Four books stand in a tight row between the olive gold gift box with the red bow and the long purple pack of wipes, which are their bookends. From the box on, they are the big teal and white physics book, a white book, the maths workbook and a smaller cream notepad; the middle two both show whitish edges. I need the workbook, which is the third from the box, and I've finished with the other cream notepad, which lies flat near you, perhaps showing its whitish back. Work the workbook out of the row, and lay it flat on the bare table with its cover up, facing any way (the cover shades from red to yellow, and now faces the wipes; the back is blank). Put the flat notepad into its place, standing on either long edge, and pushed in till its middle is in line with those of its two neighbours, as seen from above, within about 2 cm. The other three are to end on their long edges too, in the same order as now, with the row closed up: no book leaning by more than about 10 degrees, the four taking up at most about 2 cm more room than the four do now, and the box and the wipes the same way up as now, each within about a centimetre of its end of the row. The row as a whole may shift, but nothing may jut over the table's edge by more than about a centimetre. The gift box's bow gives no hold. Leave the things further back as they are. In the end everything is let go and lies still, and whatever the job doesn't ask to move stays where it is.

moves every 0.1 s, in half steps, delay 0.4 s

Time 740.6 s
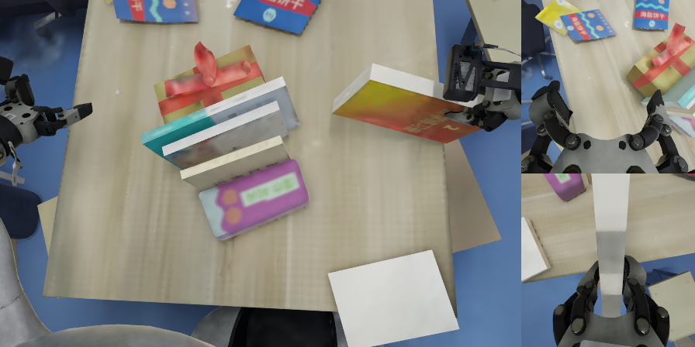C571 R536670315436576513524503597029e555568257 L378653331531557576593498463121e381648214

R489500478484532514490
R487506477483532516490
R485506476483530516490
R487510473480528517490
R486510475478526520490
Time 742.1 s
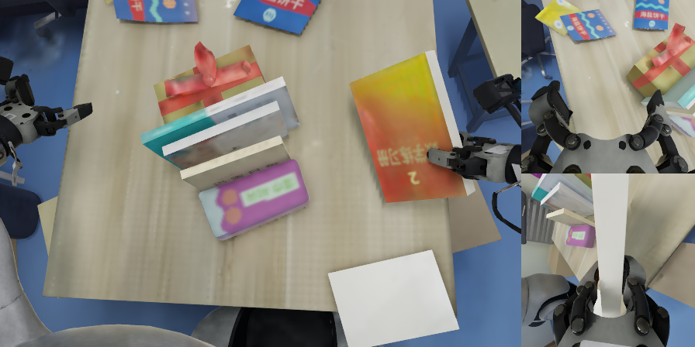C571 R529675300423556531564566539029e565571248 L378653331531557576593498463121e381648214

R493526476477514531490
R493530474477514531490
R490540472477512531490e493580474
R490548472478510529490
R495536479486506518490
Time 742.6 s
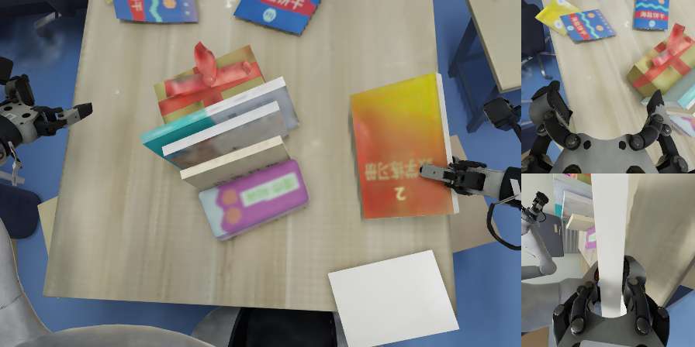C571 R527680295414541531547587515029e576589232 L378653331531557576593498463121e381648214

R493534487496500507490
R493528496e489538492
R495528497
R494524494499500502490
R495518497
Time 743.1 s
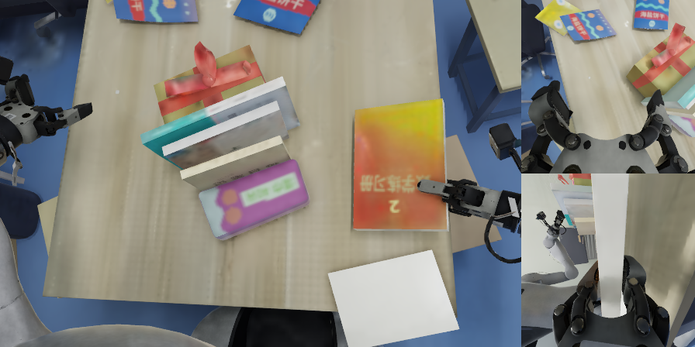C571 R526689291410528532528596497029e574605229 L378653331531557576593498463121e381648214

R495514497
R495510497
R496510498
R496510498
R496512498e491524486
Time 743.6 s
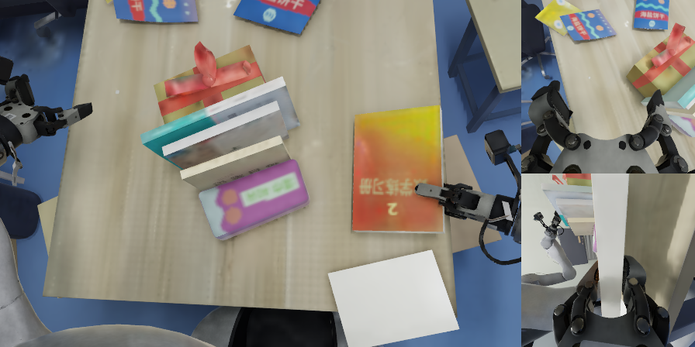C571 R526695291410527533527596496029e571612228 L378653331531557576593498463121e381648214

R495506497e496518486
R496502498
R496500498
R496498498
R496498498
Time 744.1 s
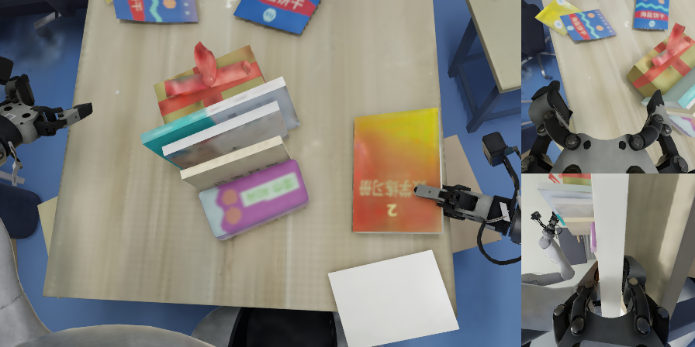C571 R526698290410527533527596496029e570616227 L378653331531557576593498463121e381648214

hold
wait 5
R503504499498500487509
R503506499497500476500
R510504498498500470524
R514506496497500467523
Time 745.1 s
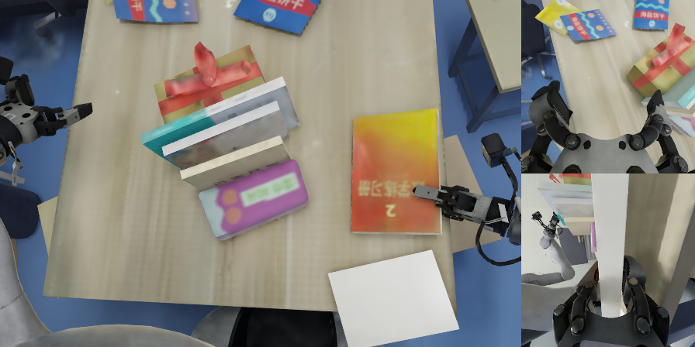C571 R526698290409526533527596496029e570616226 L378653331531557576593498463121e381648214

R525502495497500467529e528460465
R533498497497500467517e524464463
R550482499498502478511
R558466497500502491500
R544442485502510496500
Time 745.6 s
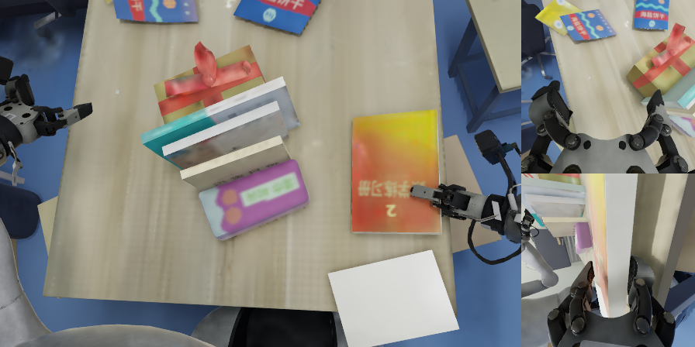C571 R527700290418548532549587495055e576607222 L378653331531557576593498463121e381648214

R522424467502518501500
R503442447503526504500
R494472434504534505500
R491498441498520504500
R488506437497520505500
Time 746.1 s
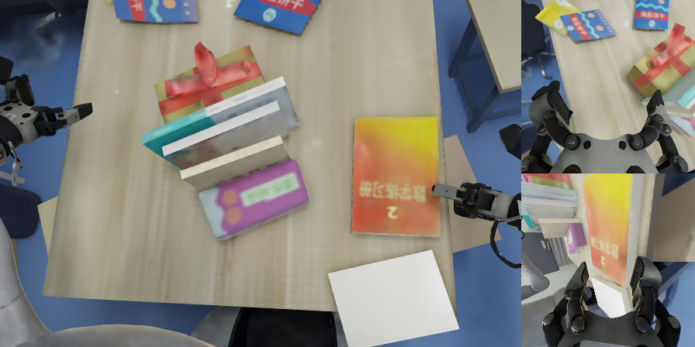C571 R536691288426557535559581492069e581597212 L378653331531557576593498463121e381648214

R484502437503530506500
R484510437499520506500
R483510439500520504500
R481508438504528505500
R480512440499520506500
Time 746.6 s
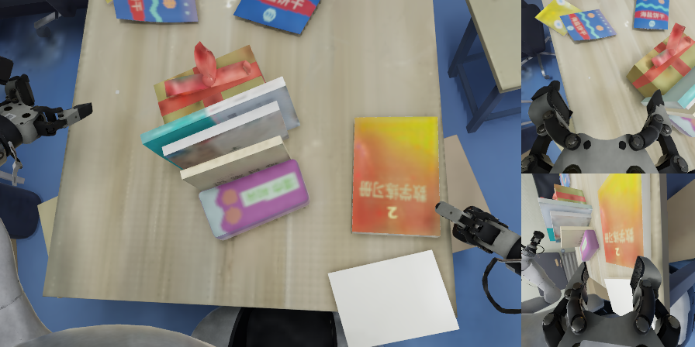C571 R534683278434551556552584484069e583587197 L378653331531557576593498463121e381648214

R480512440499520506500
R476508435505528507500
R474514439499518506500
R471514439499518506500
R475508437505528507500
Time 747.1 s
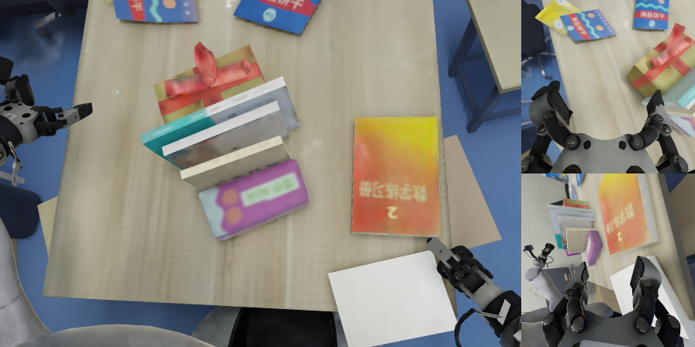C571 R530683265445545571543588478069e583585193 L378653331531557576593498463121e381648214

R471514439501518507500
R470514441501516507500
R471510435505526507500
R469516438499518506500
R465518438498516508500e481562490
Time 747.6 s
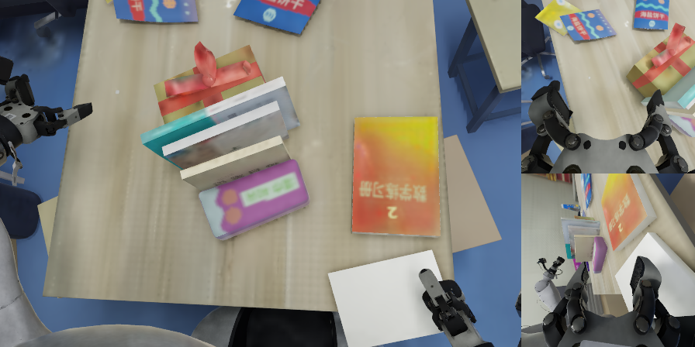C571 R526683253460537584532591475069e583591197 L378653331531557576593498463121e381648214

R471512435505524507500e472576476
R471516435501520507500
R468518436499518506505
R474514439502522505505
R477518429499524506500
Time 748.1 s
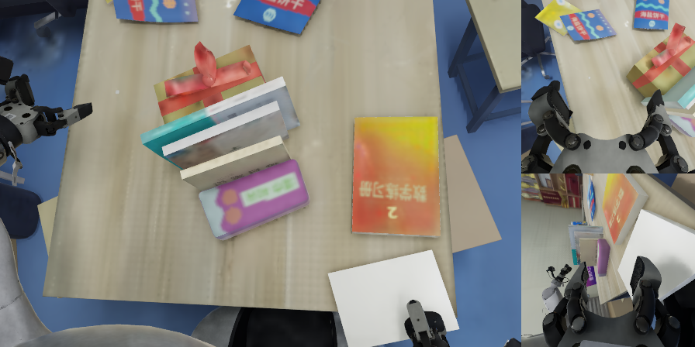C571 R521684241477529593522595476069e579605198 L378653331531557576593498463121e381648214

R487516448496514503500
R490514459496512503500
R489508469501512503500e469508443
R487510466499510502500
R489510469499508502500
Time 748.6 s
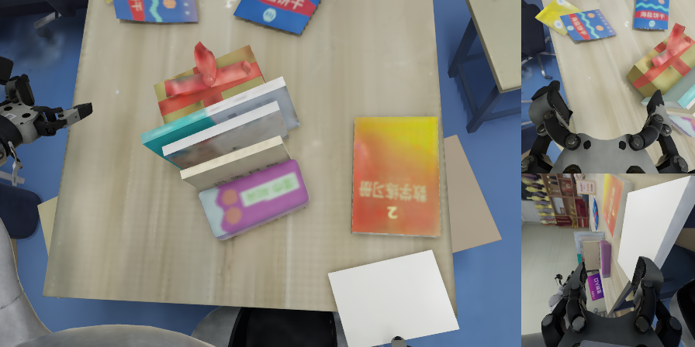C571 R515687228491526596511596475074e571616182 L378653331531557576593498463121e381648214

R491508475499508502500e474502459
R492506477500506500500
R492504480500504500500
R493506483500504500500
R493506483500504500500e476492460
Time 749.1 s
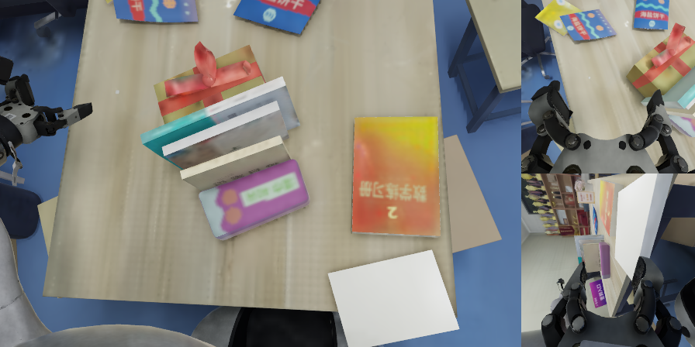C571 R512688222499525597506597475074e565619170 L378653331531557576593498463121e381648214

R493504483497504501500e473488456
R497504485
R498502490
R498502495
R498502495
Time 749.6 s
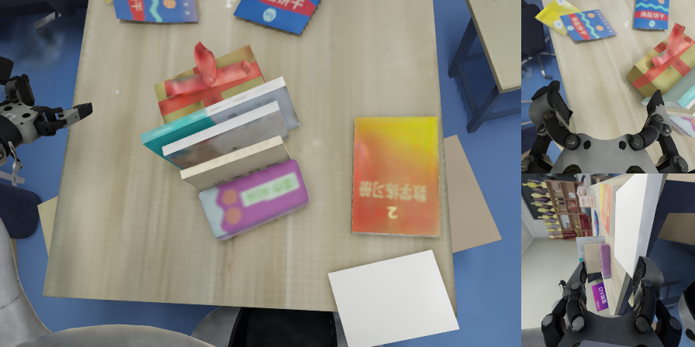C571 R511689219503524597504597476074e560619164 L378653331531557576593498463121e381648214

R497502496
R497502496
R497502496
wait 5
R500528504
R498558508
R499550511e458522477
R495548522e452522475
R499558527
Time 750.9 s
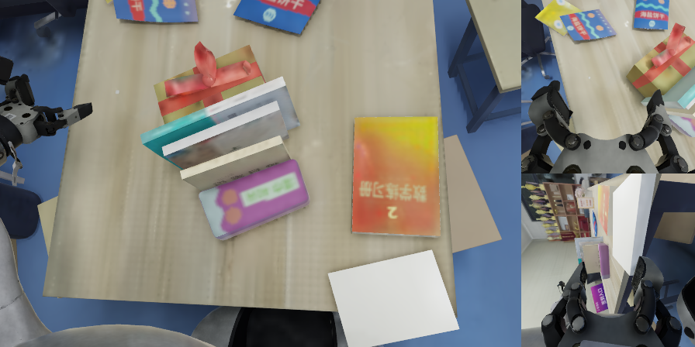C571 R510691217504525597504597475074e558618160 L378653331531557576593498463121e381648214

R500540525
R494514545
R490506562e484516505
R485500576e485518508
R490496574
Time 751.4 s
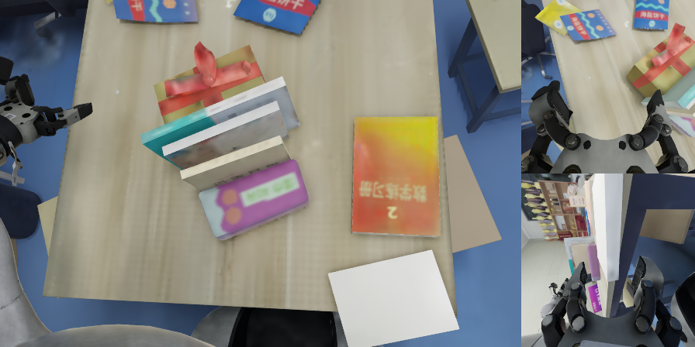C571 R509704221503526597504597474074e549624158 L378653331531557576593498463121e381648214

R492494554
R497494535
R502486513503502499476
R503472504503502499476
R504468497502502501460
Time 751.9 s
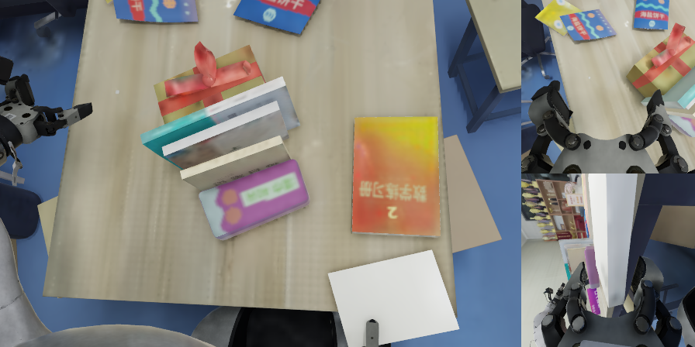C571 R506706235504526596504596474074e547628160 L378653331531557576593498463121e381648214

R504468497502500501471
R504480500500500500460
R504492502500500500472
R504496505501502498477
R503496504503502499477
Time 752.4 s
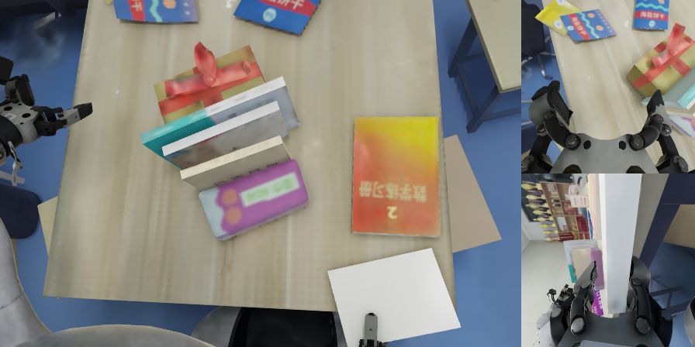C571 R505702237504525597504597475034e548627160 L378653331531557576593498463121e381648214

R503496504502502501477
R503498504
R503498504
R501464507501498498490
R500432513502496496490
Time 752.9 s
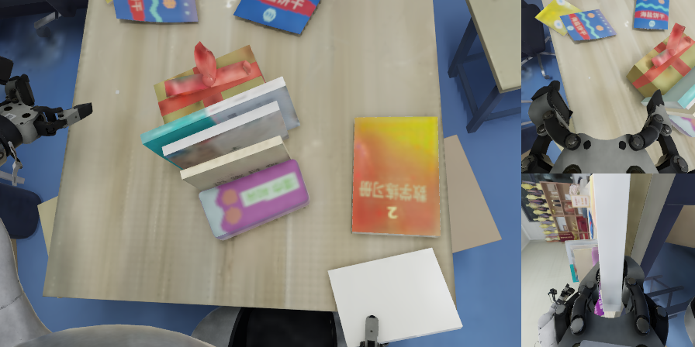C571 R506700236505525597504597475024e550626160 L378653331531557576593498463121e381648214

R499422522505486491490
R502428530504476484490
R503434538506472480490
R502436539507470479490e557452530
R504462522505482487490e532468517
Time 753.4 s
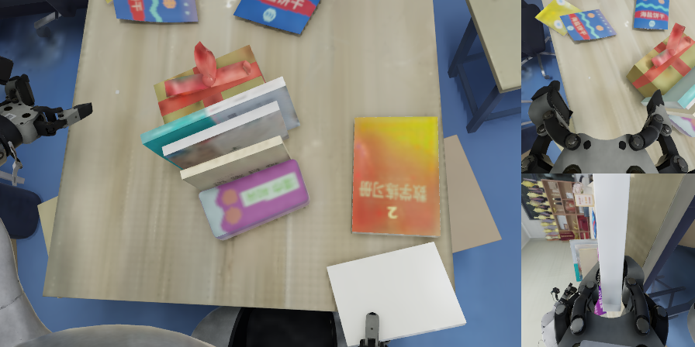C571 R505692239503524597507597476024e554622160 L378653331531557576593498463121e381648214

R503486506502496496490
hold
hold
hold
hold
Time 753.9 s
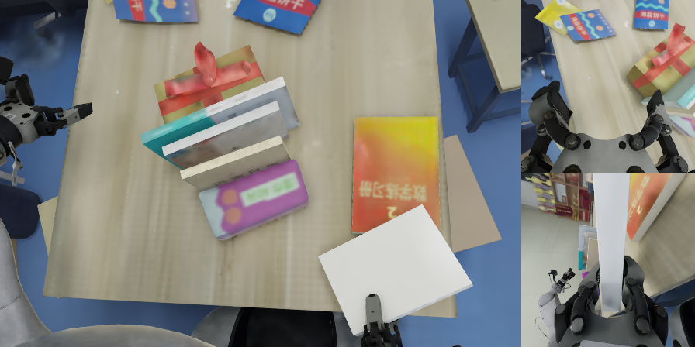C571 R506678246487521597525595483024e566612166 L378653331531557576593498463121e381648214

R505490512502486492490
R512482524503472481490
R519476533504468475490
R516476533506468476490
R514476533506468476490
R516476533504468475490
R513474534506466476490
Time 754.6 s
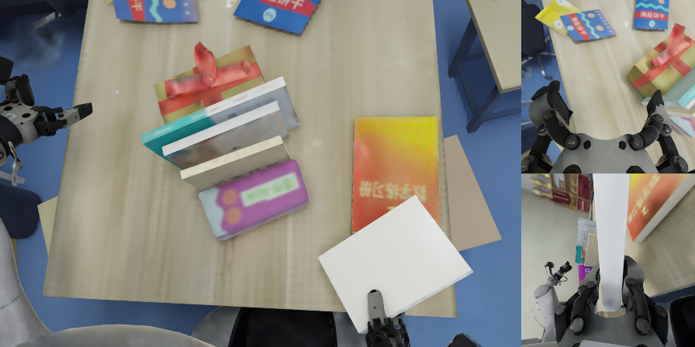C571 R507676248477522595534593487024e571608171 L378653331531557576593498463121e381648214

R513476534506466476490
R515478535506466476490
R514478537508466477490
R515478540508466477490
R515480540510466476490
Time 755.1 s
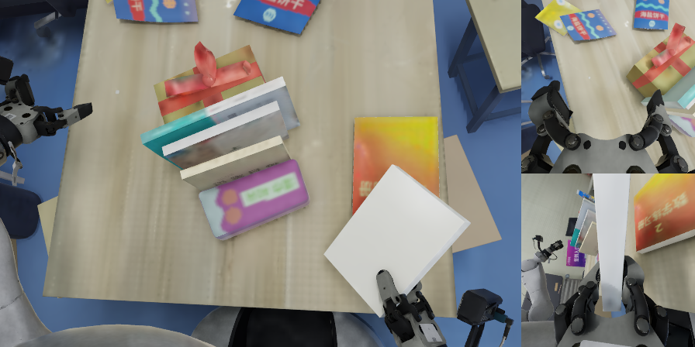C571 R509671256456525586554584503024e581594188 L378653331531557576593498463121e381648214

R516480542512466477490
R518482543511468479490
R516482547513468480490
R516484547513466480490
R517484550515468481490
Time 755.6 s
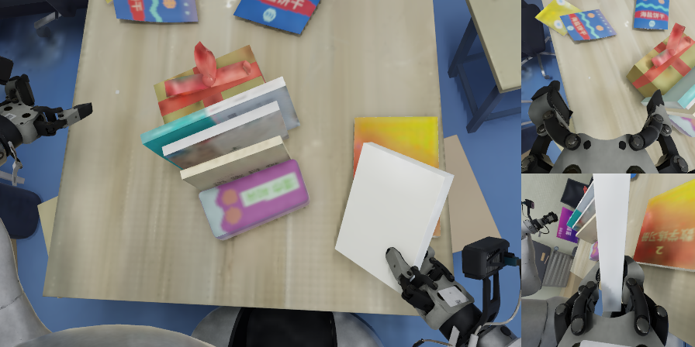C571 R512666264438531572565571526024e584579205 L378653331531557576593498463121e381648214

R518484551515468481490
R517486550515468481490
R516486551517468482490
R515488549516468483490
R517490550515468485490
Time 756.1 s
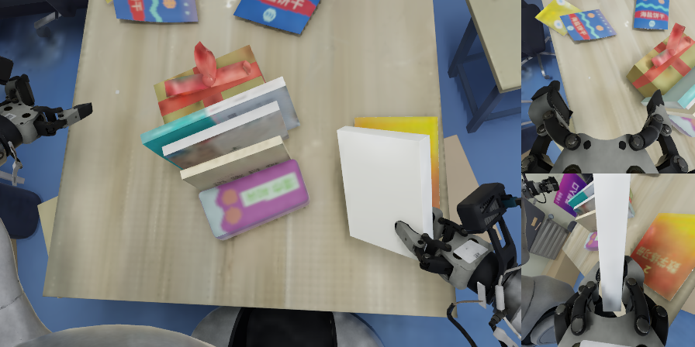C571 R515663273424536554564556552024e582571213 L378653331531557576593498463121e381648214

R515492549515468485490
R512494550516468483490
R510494549516468483490
R510494550515468485490
R510496550515468485490
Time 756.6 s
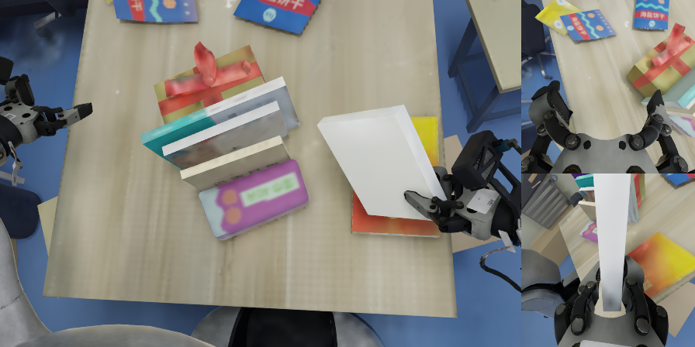C571 R518660284416542534551539577024e581571219 L378653331531557576593498463121e381648214

R507498551514468482490
R502500551514468482490e453488575
R501498553514468482490e448488577
R501504550512468477490
R497506553512470477490
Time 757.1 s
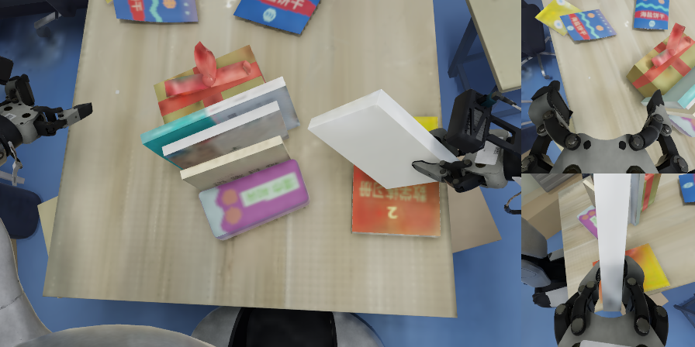C571 R521660294415551514529522593024e575570234 L378653331531557576593498463121e381648214

R487506554514472478490
R485510553512472477490e430494563
R480514551511474474490e423490563
R478522550511474467490
R469528545511478467490
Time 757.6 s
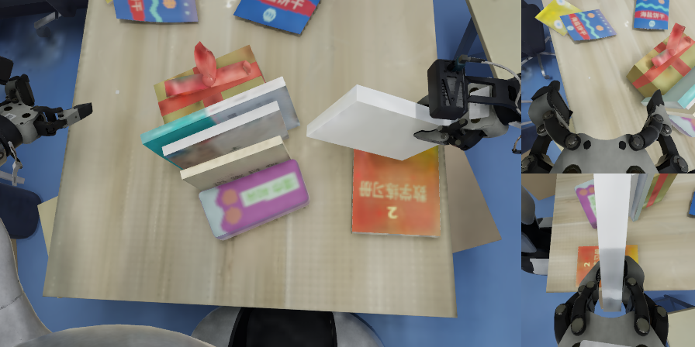C571 R522661306424565498504509600024e563569250 L378653331531557576593498463121e381648214

R461532543509482466490
R457530538507484470490e423496538
R460524533507486474490e424496532
R473524526506490476490
R484512517504494488490
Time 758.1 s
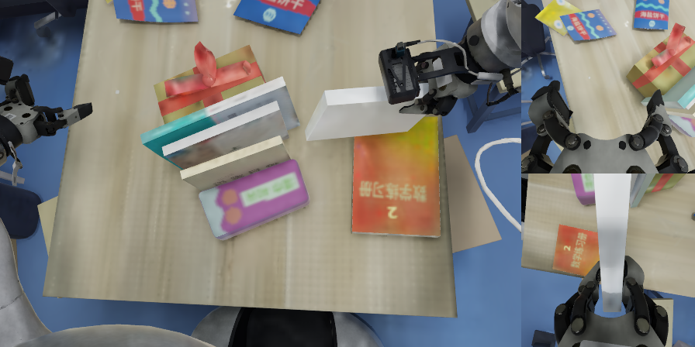C571 R518667317446583490484501599024e547568263 L378653331531557576593498463121e381648214

R486508513503496490490
R490510515504496488490e460500511
R484510514503494490490e455500512
R491510513503496490490
R491508513502498492490
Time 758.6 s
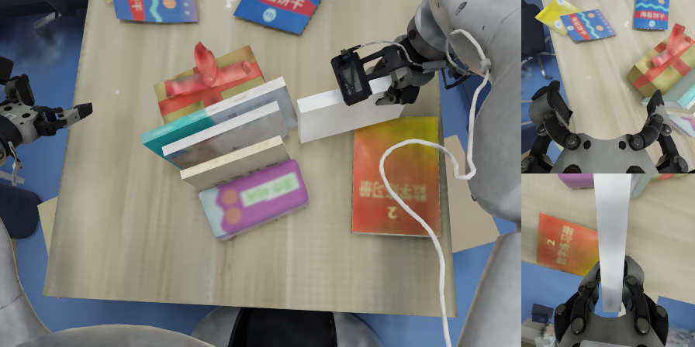C571 R511673323463592490476501597024e533568269 L378653331531557576593498463121e381648214

R492506511502498492490
R490504510504496493490
R490504510504496493490e468500505
R493504510e468500505
R499500506
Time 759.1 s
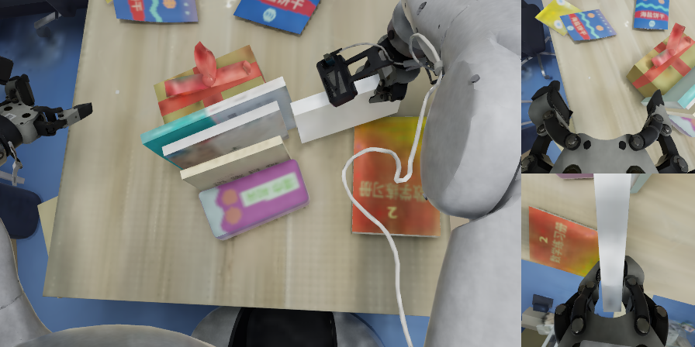C571 R508676326471595490473501596024e526569271 L378653331531557576593498463121e381648214

R502498505
R500498504
R500498504
R500498504
R498498504
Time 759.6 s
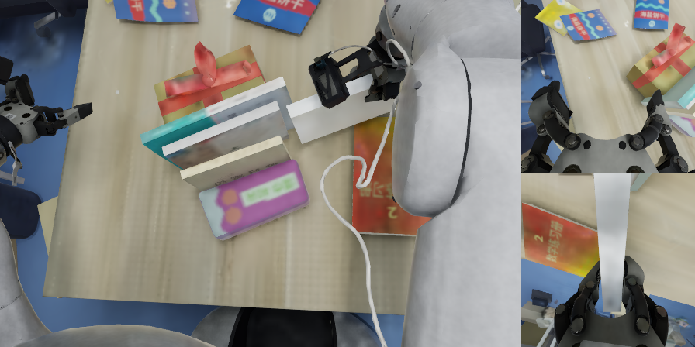C571 R507677327475596491471501596024e521569272 L378653331531557576593498463121e381648214

R499498502
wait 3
R484500496
R469500490
R455500487
R453498486
R448498484
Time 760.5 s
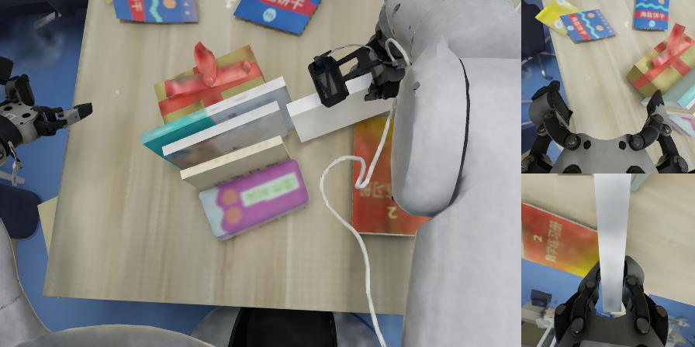C571 R507677327475596492471501596024e521569272 L378653331531557576593498463121e381648214

R443500483
R438500481e460486499
R438500481e459486496
R450512483
R459520487
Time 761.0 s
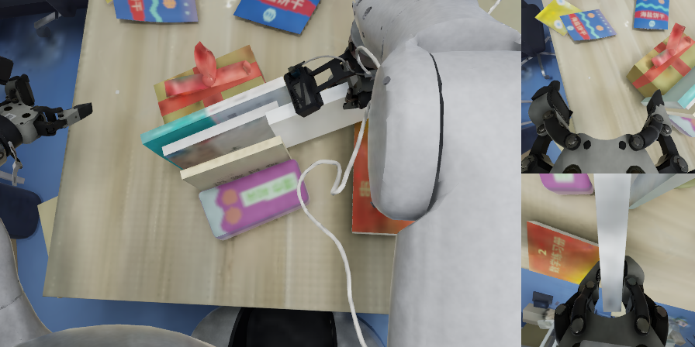C571 R496677324475597492472501596024e516566271 L378653331531557576593498463121e381648214

R470518489
R482522491
R491524495
R493524496
R494520499
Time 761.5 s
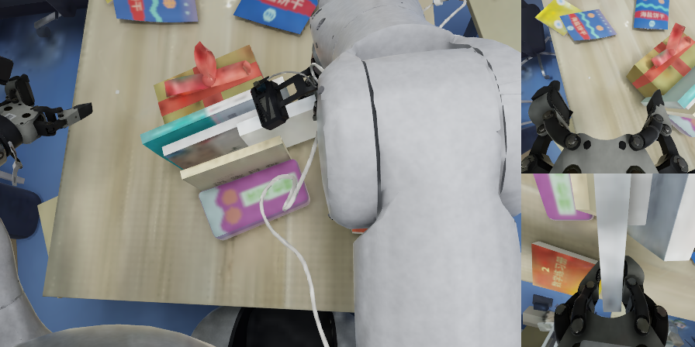C571 R484679321475597492471500596024e509564271 L378653331531557576593498463121e381648214

R494516499
R496516498
R496510498
R498510499
R498512499
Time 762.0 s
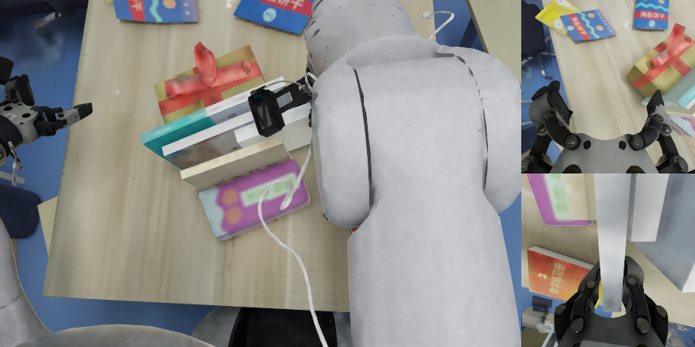C571 R482684320475596492471501596024e508568272 L378653331531557576593498463121e381648214

R498512499
R500506500e511506501
Re511504501
hold
hold
